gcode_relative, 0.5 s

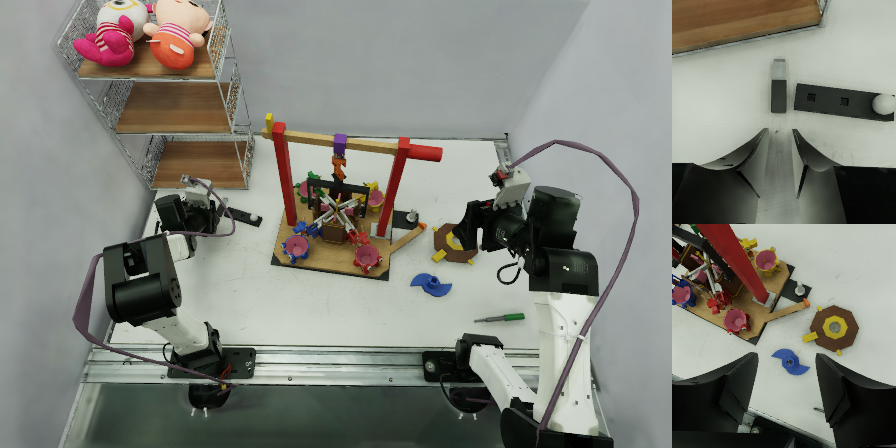R 230 -266 297, 77 31 -56, 32 -95 -8, 60. L 391 368 42, 83 -16 -53, -19 -98 1, 25. Camera -160 31 953, 51 -2 -86, 1 -100 3

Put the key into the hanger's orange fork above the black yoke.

T1 G91 G1 X0.0 Y0.0 Z0.0 A0.0 B0.0 C0.0 S60.4
T2 G91 G1 X12.1 Y0.2 Z-5.1 A0.1 B0.1 C0.1 S24.4
